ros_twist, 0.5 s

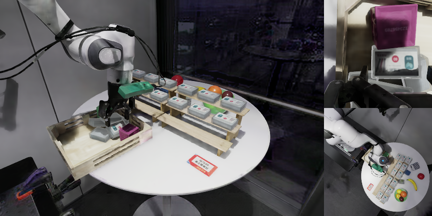R 478 61 61, -16 3 -99, -98 -10 16, 83. Camera 200 -490 453, 60 64 -49, 73 -69 -1

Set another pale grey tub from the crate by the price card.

twist: {linear: {x: -0.001, y: 0.000, z: -0.007}, angular: {x: 0.00, y: 0.00, z: 0.00}}
gripper: {position: 0.084}
